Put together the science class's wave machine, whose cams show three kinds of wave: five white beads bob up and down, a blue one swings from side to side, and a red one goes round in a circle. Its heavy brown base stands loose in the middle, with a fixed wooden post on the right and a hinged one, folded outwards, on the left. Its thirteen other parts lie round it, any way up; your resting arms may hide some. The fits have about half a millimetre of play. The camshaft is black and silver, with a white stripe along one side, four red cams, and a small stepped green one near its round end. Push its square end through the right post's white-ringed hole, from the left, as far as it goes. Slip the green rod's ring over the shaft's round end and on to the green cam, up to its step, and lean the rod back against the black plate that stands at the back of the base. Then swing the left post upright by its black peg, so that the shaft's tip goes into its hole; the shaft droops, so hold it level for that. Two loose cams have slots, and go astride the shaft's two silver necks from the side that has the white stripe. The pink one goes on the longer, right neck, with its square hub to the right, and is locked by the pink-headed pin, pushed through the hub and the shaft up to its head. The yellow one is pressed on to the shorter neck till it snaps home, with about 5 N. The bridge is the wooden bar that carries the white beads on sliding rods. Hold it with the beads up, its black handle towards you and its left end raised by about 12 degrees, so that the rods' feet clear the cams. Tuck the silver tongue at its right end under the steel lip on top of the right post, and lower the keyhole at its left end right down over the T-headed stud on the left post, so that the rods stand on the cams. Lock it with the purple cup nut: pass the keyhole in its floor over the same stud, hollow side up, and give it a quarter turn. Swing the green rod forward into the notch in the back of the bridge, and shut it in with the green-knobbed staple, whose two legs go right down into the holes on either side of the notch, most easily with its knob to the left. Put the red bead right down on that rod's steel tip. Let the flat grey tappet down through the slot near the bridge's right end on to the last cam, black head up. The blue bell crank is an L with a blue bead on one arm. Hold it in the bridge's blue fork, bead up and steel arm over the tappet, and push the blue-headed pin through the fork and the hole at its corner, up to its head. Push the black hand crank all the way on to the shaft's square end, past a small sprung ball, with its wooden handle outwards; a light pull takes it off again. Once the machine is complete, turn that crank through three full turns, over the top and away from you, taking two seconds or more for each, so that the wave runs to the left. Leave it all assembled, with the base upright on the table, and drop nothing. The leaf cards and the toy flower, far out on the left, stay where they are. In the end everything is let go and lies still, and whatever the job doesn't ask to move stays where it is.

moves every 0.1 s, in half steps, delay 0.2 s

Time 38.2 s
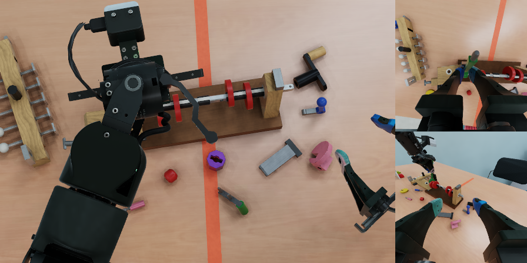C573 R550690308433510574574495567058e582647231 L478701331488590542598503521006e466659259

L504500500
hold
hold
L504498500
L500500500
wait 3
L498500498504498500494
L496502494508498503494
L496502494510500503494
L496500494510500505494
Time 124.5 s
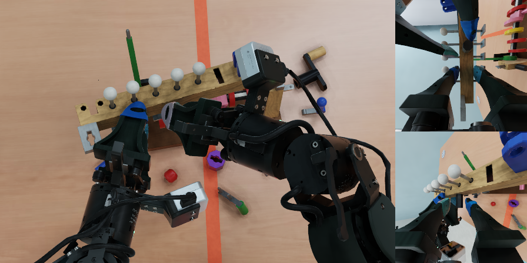C573 R493673309427551544562577514028e555661243 L484672313519512597493599489026e434649229

R490508505e509498513
R494506504e511498511
R500506500
hold
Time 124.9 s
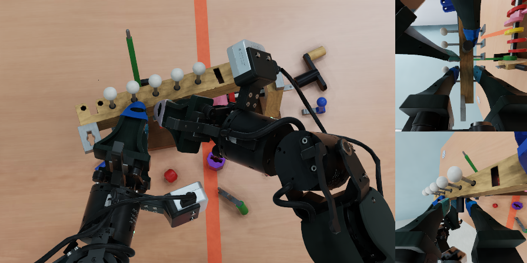C573 R491673310426551544562577515028e555661244 L483672313519512598493599489026e434649229

R504502500
R504502500
R504502500
hold
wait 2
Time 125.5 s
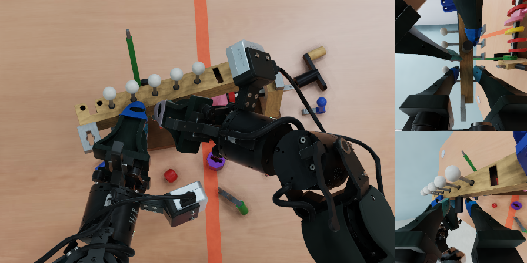C573 R491674310426551544562577514028e555661244 L483672313519512598493599489026e434649229

R500500500500500500471
R500500500500500500471
R498498500500500500486
R498500500502500500487
R498500500502500500487
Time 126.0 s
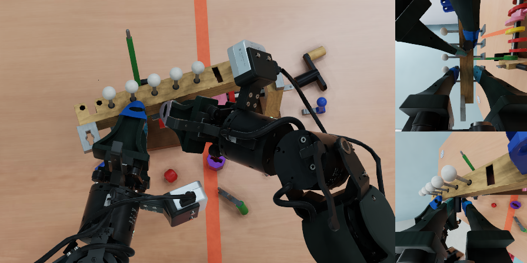C573 R491674310427552545563577513014e555661244 L483672313519511598493599490026e434649229

R500500500500500500487
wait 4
L500500500500500500514
L502500500500500500512
L500500500500500500509
hold
hold
hold
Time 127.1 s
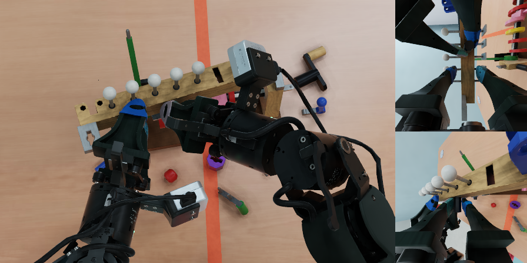C573 R491674310427552545563577513014e555661244 L484672313519511598493599490036e433648229

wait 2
L496498478500500498500
L491496453500502496500
L477508458490504477506
L466520473481504457506
L457522491480504450509
L458524499480504448506
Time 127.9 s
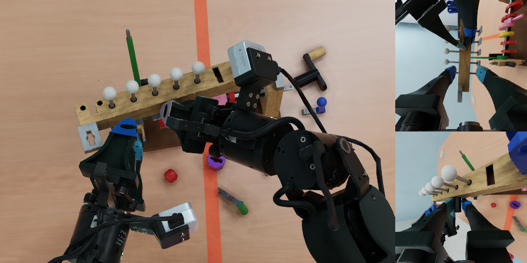C573 R491674310427552545563577513014e556661244 L480673306523514596511598484041e429643227

Re512498507 L454526501478504450507
Re514498507 L444536504475500452500
R500494506 L433542505473498454500e490482493
R497490508 L440540502473500452500e499492490
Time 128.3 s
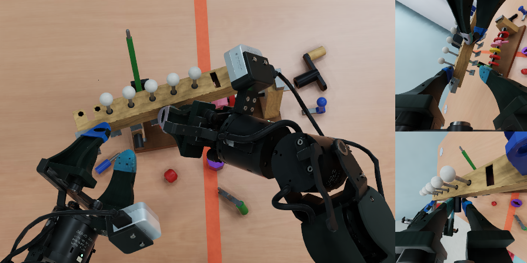C573 R491676309427554543564576513014e556661245 L474676306537514592548582468051e424637227

R518504533509512515490 L440546498469500452500
R538520559512524527490 L444546496469502452500
R552564558505530520490 L452530499478504450507
R545594539497524514490 L452526505478504448507
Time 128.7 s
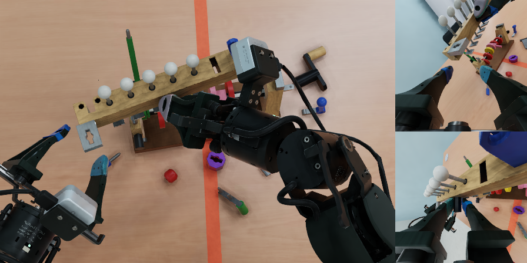C573 R494673316425540553555582516014e556661244 L465684305546517587572551453051e423636227

R523594514496510506490 L454526505478504448505
R508592497 L454526505478502448500
R509564493494500496490e511498509 L470518504486500469500
R516534499e517496509 L486510503497498492500
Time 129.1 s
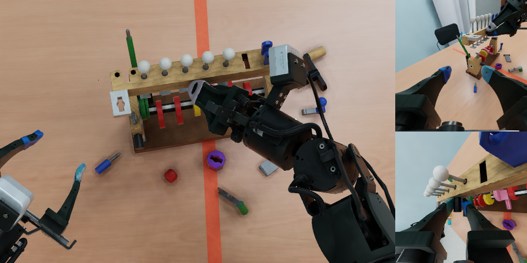C573 R499689322429535561551586510014e555661243 L456688305555511583582512444059e425638229

R514512503
R506510500
R504508498
R504508498
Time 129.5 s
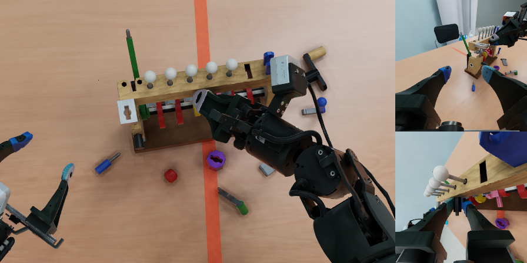C573 R500692321429536560551585509014e556661244 L454690306554511583583508445059e426640230

R502508498
R504508498
R502506498
hold
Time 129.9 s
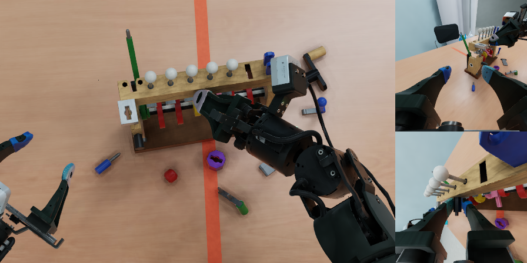C573 R501693321429537560552585509014e556661244 L455690306554510583583508445059e426640230

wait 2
R498500500499502510490
R494498500497502520490
R496502498494502522490
R498504500497502518490
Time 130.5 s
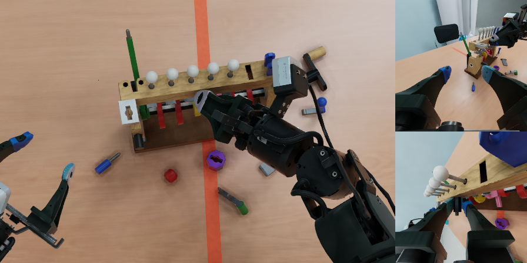C573 R500693321427532560546588508014e556661244 L455690306554510583583508445059e426640231

R502504500497500514490
R502502500497500510490
hold
hold
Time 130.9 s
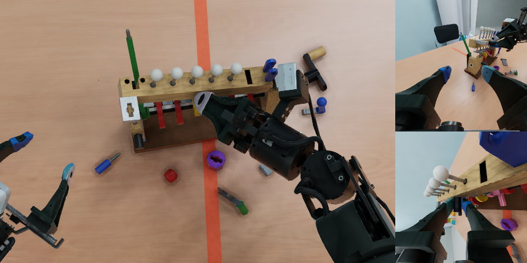C573 R501694321425527560538593506014e555661244 L455690306554510583583508445059e426640231

hold
hold
R504500502
R508502505
R512504505
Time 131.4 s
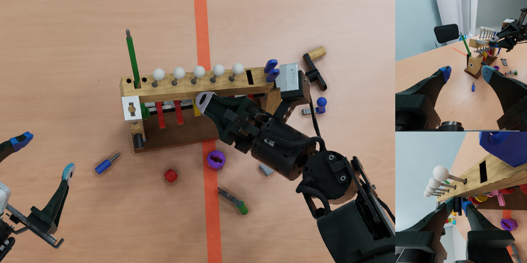C573 R501694321424526560537593506014e555661245 L455690306554510583583508445059e426640231

R512506503502500496490
R504508498500500494490e490502493
R498512494499500492490e487502491
R500500500500500500490
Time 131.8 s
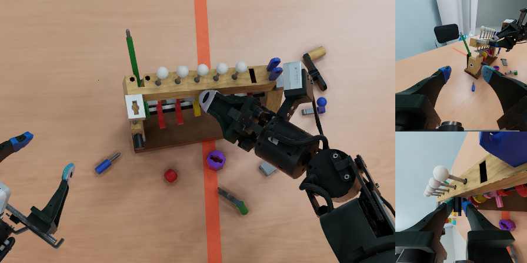C573 R502694322424527559538592507014e555661245 L455690306554510583583508445059e426640231

R500500500500500500490
hold
hold
hold
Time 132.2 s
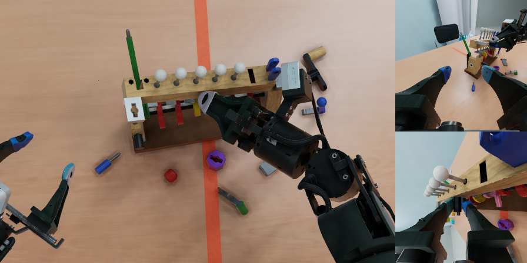C573 R502694322424527559539592507014e554661245 L455690306554510583583508445059e426640231

hold
R500502500498502500490
R500500500498504502490
R502502500
R506502498500502500490
R508502501
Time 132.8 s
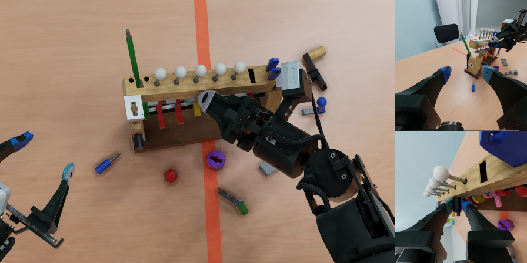C573 R502694322425528560539592506014e554661244 L455690306554510583583508445059e426640231

R508500503502500498490
R502502502502500496490
R498506500500500494490
R498508498501500492490
R498512498501500490490
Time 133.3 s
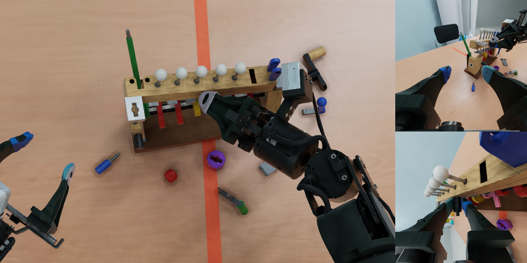C573 R502695322425529560541591507014e554661244 L455690306554510583583508445059e426640231

R498512498501500490490
R498512498501502490490
R498508498498502494490
hold
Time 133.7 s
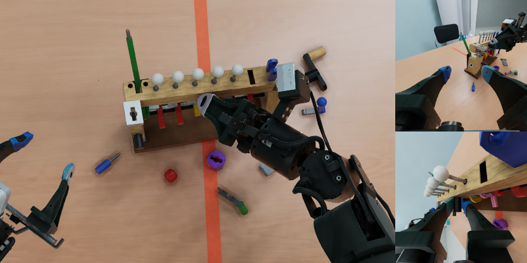C573 R501697322427533560547588509014e554661244 L455690306554510583583508445059e426640231

hold
hold
hold
R502502500500500498490
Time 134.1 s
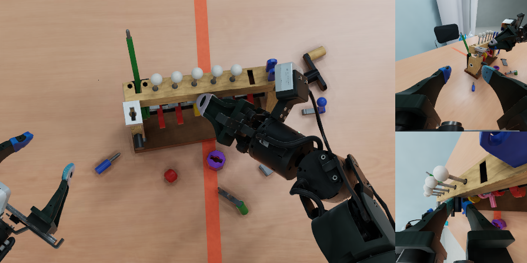C573 R501697322428534561548588508014e554661244 L455690306554510583583508445059e426640231

R506504502502500496490
R506506502503500492490
R504506502503500492490
R506510502503500490490
R508512503503500486490e518498507
R500500500500500500490
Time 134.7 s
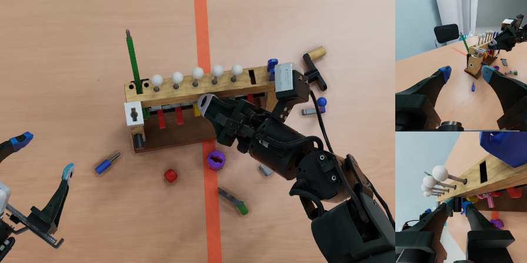C573 R502698322429535561550586509014e554661244 L455690306554510583583508445059e426640231

R500500500500500500490
hold
R502504500
R504504500
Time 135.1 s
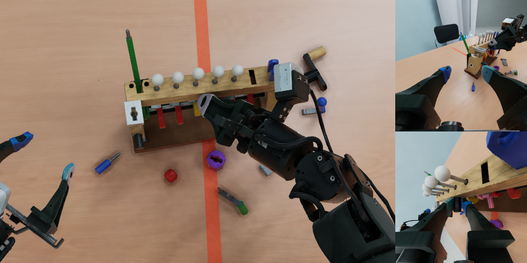C573 R502698322430535562552585510014e556661245 L455690306554510583583508445059e426640231

R504504500
hold
R504500502498500500490
R506498504496500500490
R502500500
R498504498498496498490
R498504498
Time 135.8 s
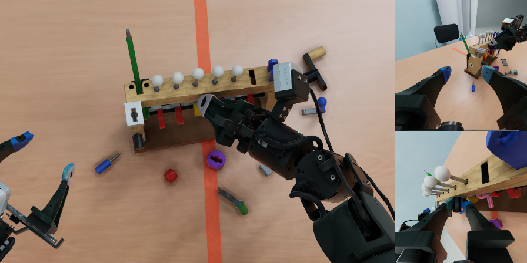C573 R502698322430536561552585509014e556661245 L455690306554510583583508445059e426640231

R502502500500498496490
R502502502
R500502502
R502506502500502494490
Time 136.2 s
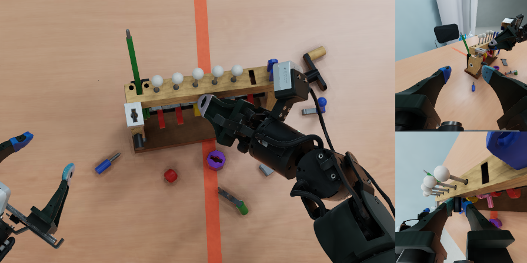C573 R502698322429537560552585509014e556661245 L455690306554510583583508445059e426640231

R506508502501502490490
R508510503501502490490
R504508500501500492490e514498505
R506508500501500492490e514496507
R508508501501500492490
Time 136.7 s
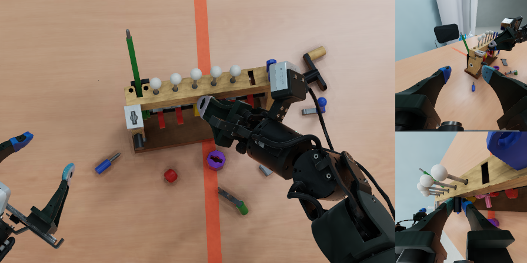C573 R502699322431540561557581510014e556661245 L455690306554510583583508445059e426640231

R508508501500500494490
R508512499501498492490
R508510499500498494490
R506508498
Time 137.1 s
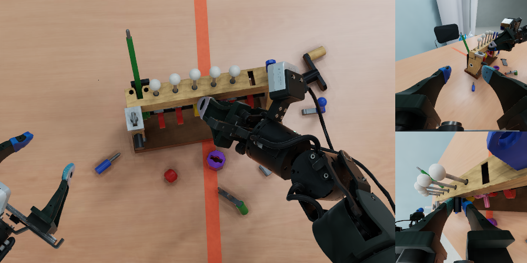C573 R502700322432542560559580511014e558661246 L455690306554510583583508445059e426640231

R506508498
R508508499
R508508499
R508508499
R506508498
R506506498
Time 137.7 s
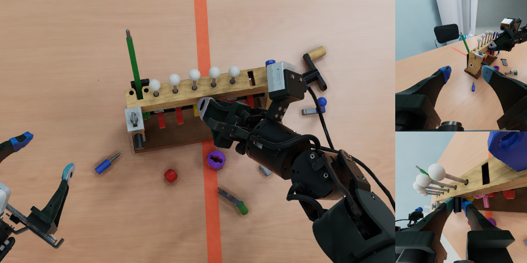C573 R502700322432542560559580512014e558661246 L455690306554510583583508445059e426640230

R506506498500502498517 L519500487487504483494
R506506500500502498517 L540500477474506466494
R504504500498502498514 L550502470469506460491
R494496500 L551502466467506460494
R507486490 L550502468467506460494
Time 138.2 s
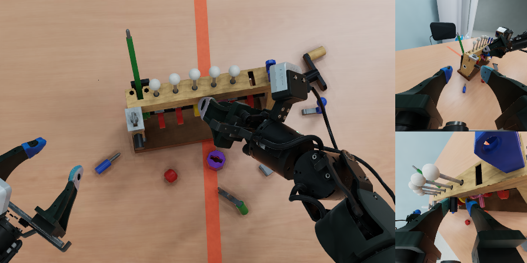C573 R504702322433544561561578511030e559660246 L461690303558511581581485444051e426640230

R520480479500502504500 L551502466469506460500
R523484466501496492500 L548502467469506460495
R513490457499492480500 L550502468467506458500
R493492455503486464500 L550500468469506458500
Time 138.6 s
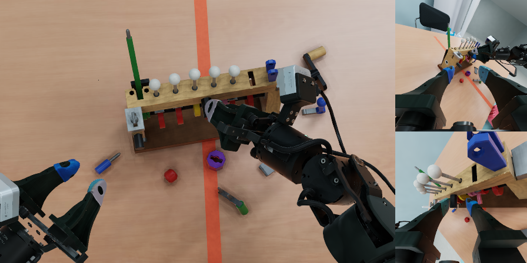C573 R508701319435546561564576510031e561660243 L470690297564511576570451448044e426640228

R483500457505482452500 L551500466469506458500e501504510
R475508460509480453507 L532502478480504474500e495500516
R476514466511482453507 L515500491494504494500
R480530472515482453506 L498498504
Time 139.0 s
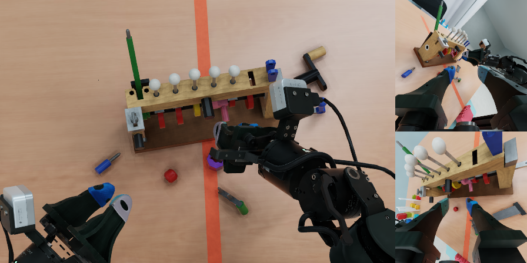C573 R509702312449564558584551518034e565659240 L480691290569508571551424459042e427641228

R481540481521482455500 L498498502
R487554487523482456500
R489562485523482456500 Le493494514
R489538491514490475500 Le493494514
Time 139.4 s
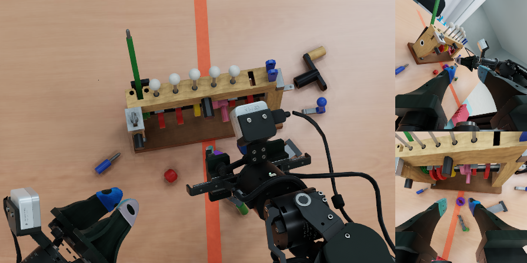C573 R509712308467571563593514533039e563659241 L480691290569508572551425459042e427641230

R484512493502496494500
R488494503
R488492503
R488492503
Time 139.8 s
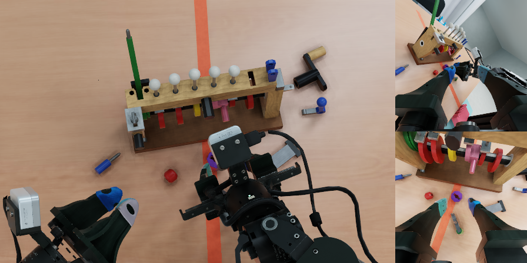C573 R509718306474571565593500537039e561660242 L480690291569507572551425458042e426641231

R488494501
R492494501
R494496500
R496498502
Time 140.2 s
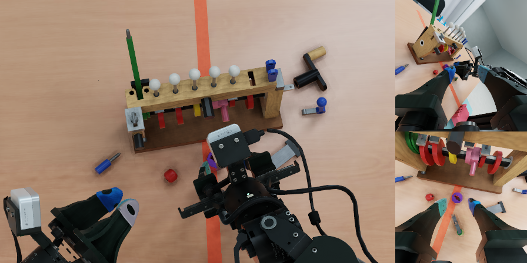C573 R509717306473570566593501537039e561660242 L480691290569508572551425459042e426641231

hold
hold
hold
hold
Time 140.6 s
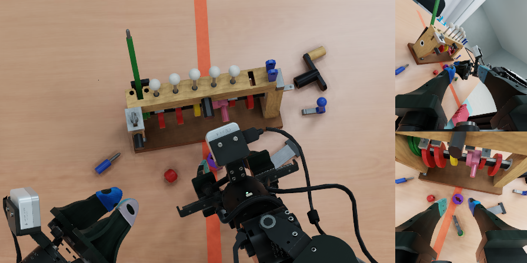C573 R508717307473570566593501537039e560660243 L480690290569508572551425459042e426641231

R498514504498500502500
R493526508
R495530510498500502500
R497524508
R499518508498500502500
R498516506
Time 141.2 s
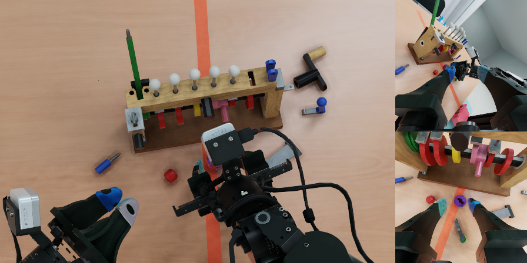C573 R507721308471570565592502538039e558661244 L480690290569508572551425459042e426641231

R500516506
R500516504
R500516504
R502512504
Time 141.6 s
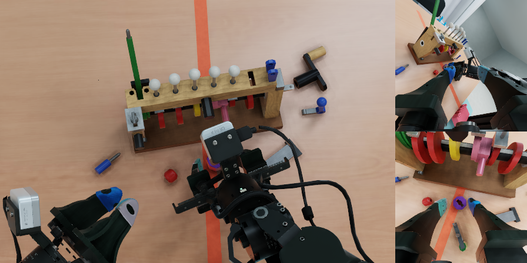C573 R506724309470570565592504538039e556661245 L480690290569508572551425459042e426641231

R502506502
hold
hold
hold
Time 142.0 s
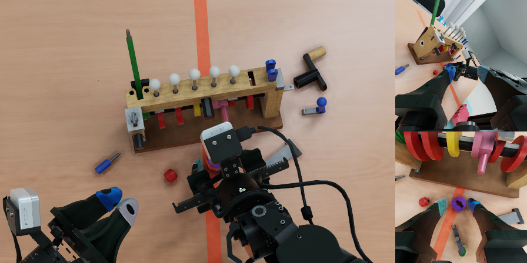C573 R506725309471570565592503538039e555661246 L480690290569508572551425459042e426641231

R500500502500500500460
R500500502500500500460
R500500500500500500475
R500500500500500500475
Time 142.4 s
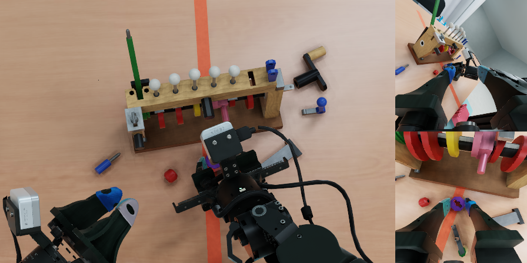C573 R506725310471570565592503538026e555661246 L480690290569508572551425459042e426641231

R500500500500500500475
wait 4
R501474492496502500490
R501448484494504500490
R495428464479516509490
R490428439463528515490
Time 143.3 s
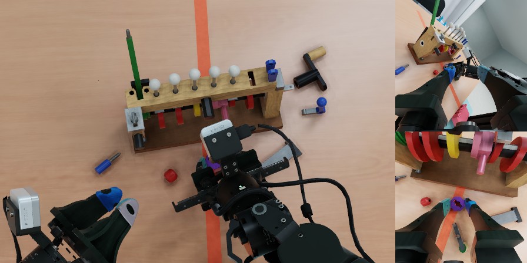C573 R506720309472572563593505536026e556661245 L480690290569508572551425459042e426641231

R484434443458530523490
R487442457458528527490 Le495496516
R492458471460526531490e474504472 Le493494518
R491466481461524535490e468504472
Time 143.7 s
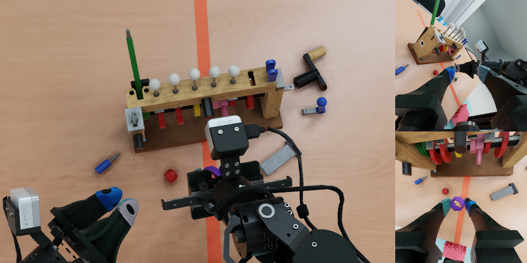C573 R504708298473585545596524514026e557661241 L480690291569507572551425459042e426640231

R493478483459524537490
R499480492461522535490
R496484498463522537490
R496486502463522537490
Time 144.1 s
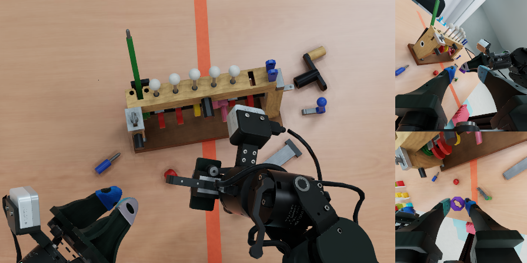C573 R502702294456586525587548488026e553661238 L480690291569507572551425458042e425640233

R498490506463522537490 L533504510
R498490506463520537490 L569508521e523532520
R499492508465520540490 L589510522e534542523
R497492508465520540490 L585514518
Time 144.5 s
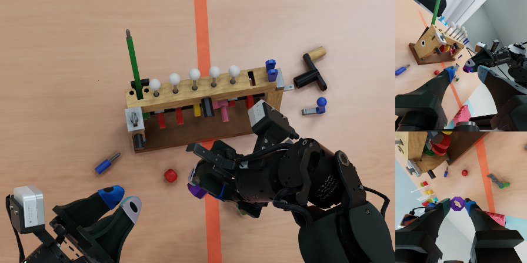C573 R500698295435576511567563461026e551661240 L485692293568509573553426459042e427642234

R497494508463520537490 L545510513
R495492508463520539490e507500519 L516504505
R497492508463522539490e507500517 L498504500
R504500504461520535490
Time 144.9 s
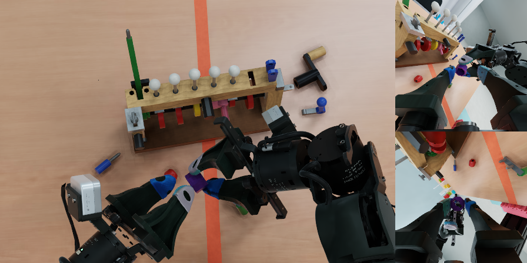C573 R498695297416554505539567437026e549662242 L496693295569507572550424458042e432648237

R500498504461520539490
R496492506461520541490
R498496504476512524490
R500500502491502507490
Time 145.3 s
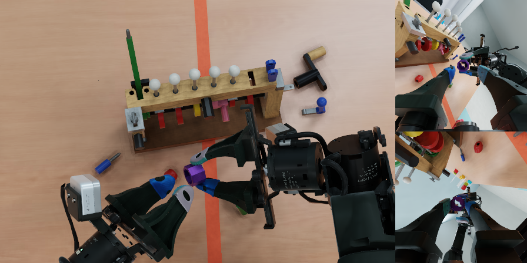C573 R499694298405531506512555417026e548662245 L496693295569507572551424459042e432648237

hold
hold
hold
hold
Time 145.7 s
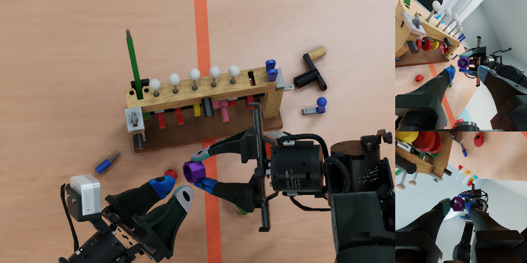C573 R499694299404529507510552415026e547662246 L496693295569507572551425459042e432648237

L505502508500502498500
L511504517
L513504519500500494500
L515500515501500492500
L507500509
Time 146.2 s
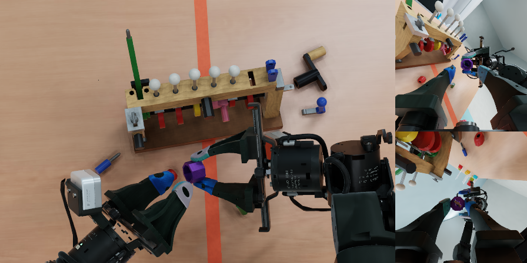C573 R499694299404528506510552415026e547662246 L497694297570507571551425458042e433649238

L507498509
L511498511
L513498515
L511498513
